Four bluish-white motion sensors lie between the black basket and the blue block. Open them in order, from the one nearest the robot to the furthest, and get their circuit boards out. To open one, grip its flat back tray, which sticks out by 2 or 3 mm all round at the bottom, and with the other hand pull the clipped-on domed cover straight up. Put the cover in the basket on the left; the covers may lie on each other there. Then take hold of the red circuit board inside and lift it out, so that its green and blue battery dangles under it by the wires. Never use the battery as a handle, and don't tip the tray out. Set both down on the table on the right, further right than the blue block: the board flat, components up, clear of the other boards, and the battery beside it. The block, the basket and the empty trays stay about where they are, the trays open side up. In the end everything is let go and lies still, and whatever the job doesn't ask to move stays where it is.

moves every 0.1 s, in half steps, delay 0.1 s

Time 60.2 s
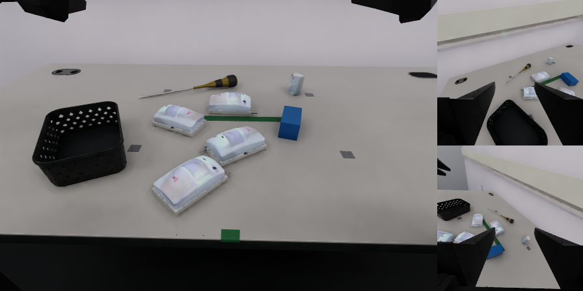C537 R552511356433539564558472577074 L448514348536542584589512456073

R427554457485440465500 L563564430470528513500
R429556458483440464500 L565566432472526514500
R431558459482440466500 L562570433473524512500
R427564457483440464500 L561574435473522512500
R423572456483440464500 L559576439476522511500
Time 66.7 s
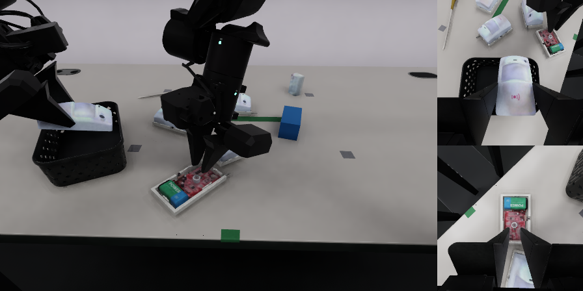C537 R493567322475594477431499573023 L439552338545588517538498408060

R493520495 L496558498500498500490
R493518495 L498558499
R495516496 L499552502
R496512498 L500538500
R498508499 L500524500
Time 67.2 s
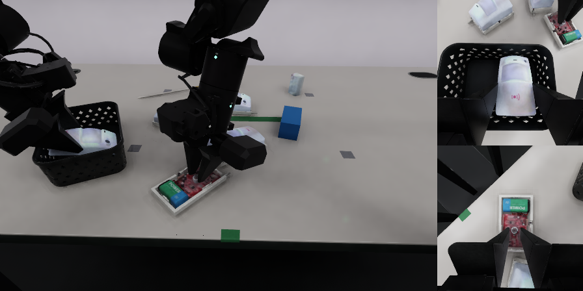C537 R491571321475594477431500573023 L439565338545588517539498408060

R500502500502500501478 L501510498497500501514
R500500500501500503478 L500502500500500500508
R500502500500500500489 L500500500500500500505
R500502500500500500489
R500500500500500500489
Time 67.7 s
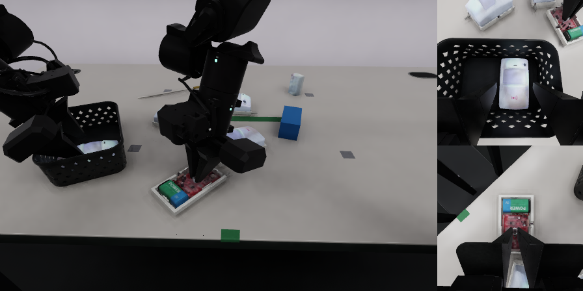C537 R491572321475594477431499573012 L439566338545588517539498408068

hold
hold
R500492500 L498486499
R501480498 L498470499
R499466497 L498448499
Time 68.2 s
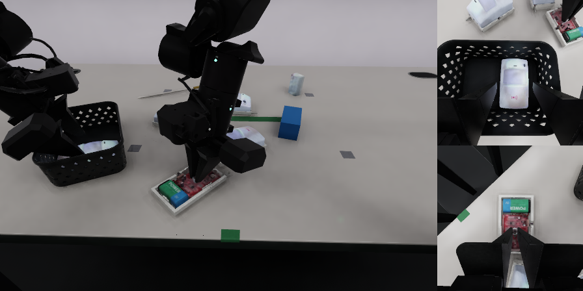C537 R491570321475594477431499573012 L438564337545588517539498408068

R495456496 L499432497501500498500
R487442490 L517434501505500489500
R480430485 L534446502509500480500
R486426487 L534466502508500482500
R496428489 L523480501505500489500
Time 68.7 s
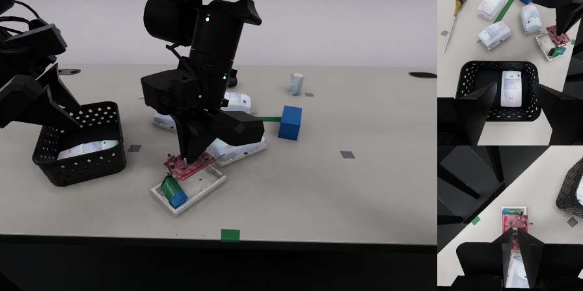C537 R488556318475594477431500573012 L443550338553582521539498408068

R501430492 L511492500
R505430493 L503498499
R504446495
R503462499
R502480501
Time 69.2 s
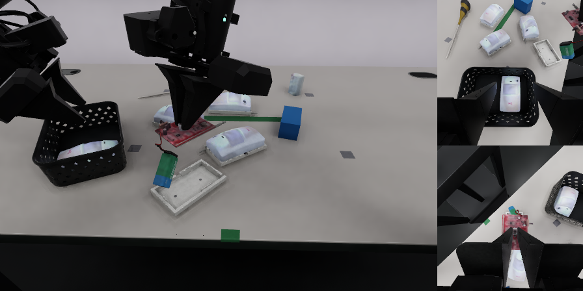C537 R489542317475594477431500573012 L444549338554581521539498408068

R500490500
hold
hold
hold
hold
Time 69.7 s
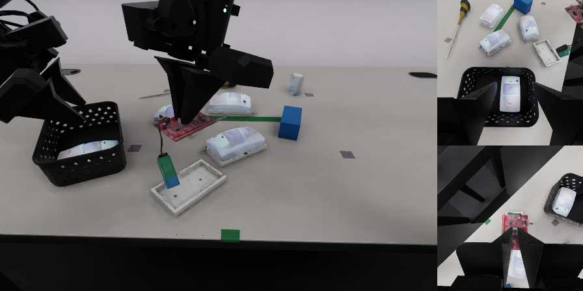C537 R489541317475594477431500573012 L444549338554581521539498408068

hold
hold
hold
hold
hold
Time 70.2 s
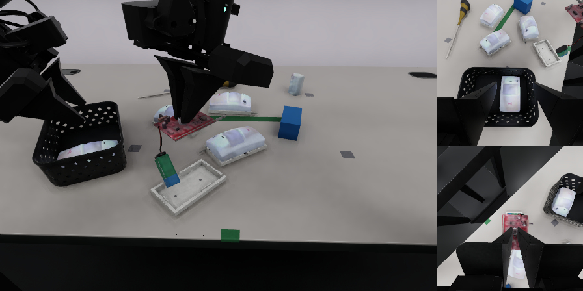C537 R489541317475594477431499573012 L444549338554581521539498408068

hold
hold
hold
hold
hold
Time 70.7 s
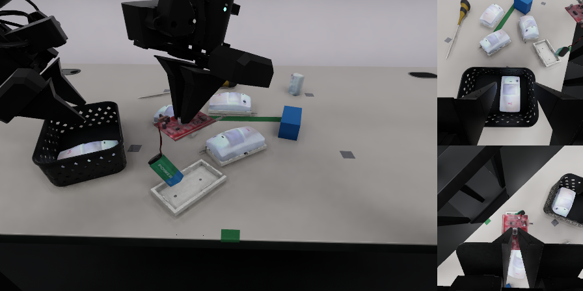C537 R489541317475594477431499573012 L444549338554581521539498408068

hold
hold
hold
hold
hold
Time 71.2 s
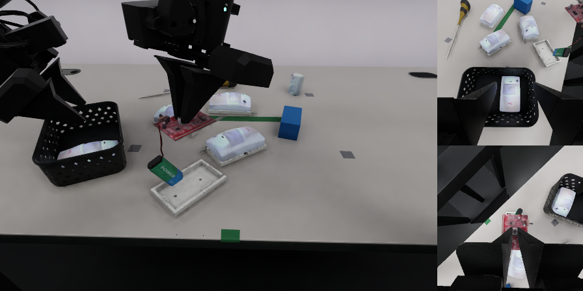C537 R489541317475594477431499573012 L444549338554581521539498408068

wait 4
R513500499500504500490
R525500498500506500490
R557502499498516499490
R584500502498526499490
R613502501499534497490 L517500501501500498504
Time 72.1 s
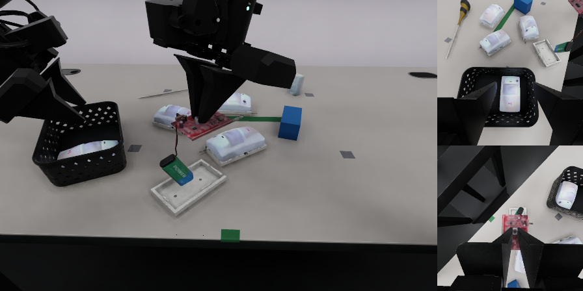C537 R499541317473594479439500580012 L444549338554581521539498408068

R629502500499538497490 L533502499502498496500
R638506499499540497490 L568504499502494495500
R637504501498542499490 L591504501502490495500
R637506501498542499490 L607504501503490493500
R637506501496542498490 L606506503504488491500
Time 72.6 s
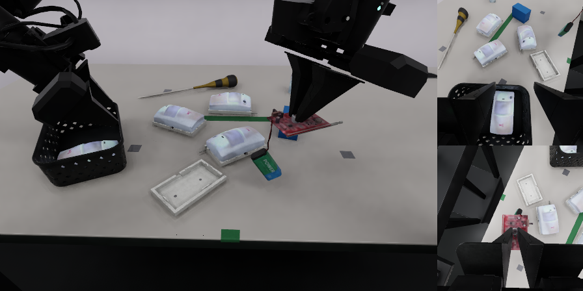C537 R533540317468594489471501596012 L462550338557578526543499410070

R635508500496540498490 L604510502503490493500
R633506499499538497490 L600512502502490495500
R616524505499526497490 L598516501502492495500
R600540511500518500490 L592520503502492495500
R579550513500508500490 L582520503502494496500
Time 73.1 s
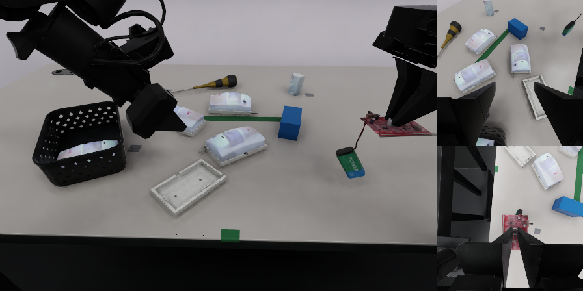C537 R563545318467594496498503600012 L487554339558575532550499413070

R568556510 L572518501502496496500
R565554502 L549514502
R570548495 L530508500
R570544494 L513504501
R571546492 L504502500
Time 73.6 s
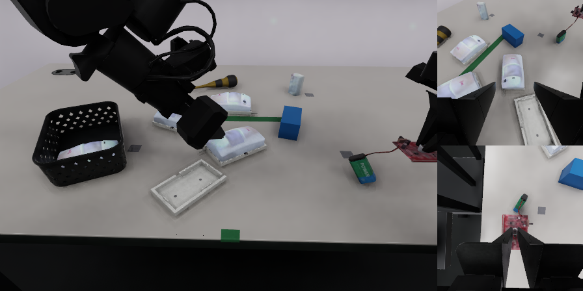C537 R580557318466594497500503600012 L498557339559573534551499414070

R566548494
R561550494
R545548496
R534546497
R516536498
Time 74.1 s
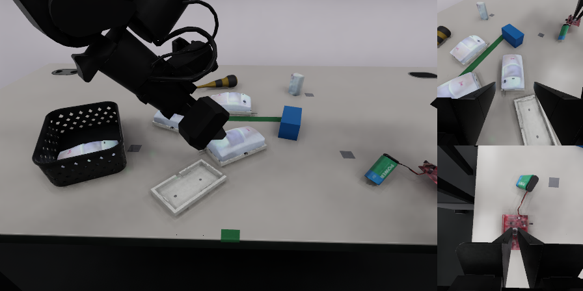C537 R593569318465594498499502600012 L498557339559574534551499414070

R507526499
R501512498500498500514
R501504498500500500512
R498500499499500502509
hold
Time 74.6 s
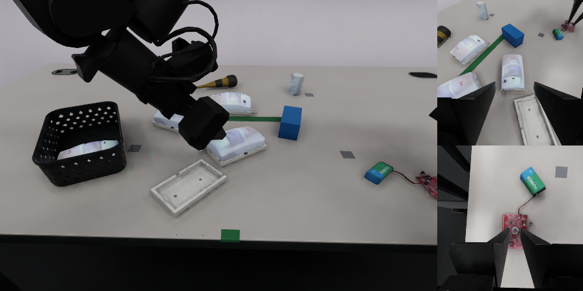C537 R594572317465594498499502600023 L498557339558574534551499414070

hold
hold
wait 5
R503484499
R503466499
R487452510500496500540
